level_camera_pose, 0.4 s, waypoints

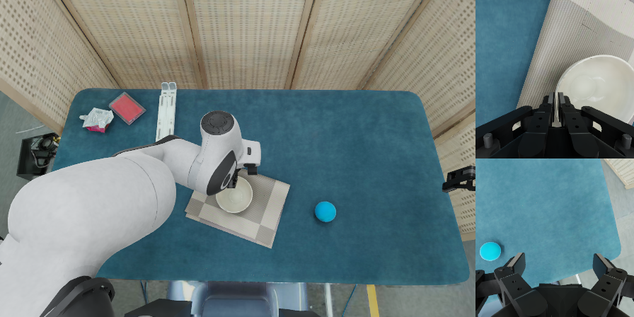R 524 585 143, 0 100 -1, 92 0 -39, 84. L -18 790 258, 8 100 -4, -3 -3 -100, 5. Camera 864, -1 93 38, 100 1 0
R631646286500600499592500461084 L495697315508600496497497400005

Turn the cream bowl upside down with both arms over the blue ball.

R616649287480598502592520466064 L495687314526597496498496400000
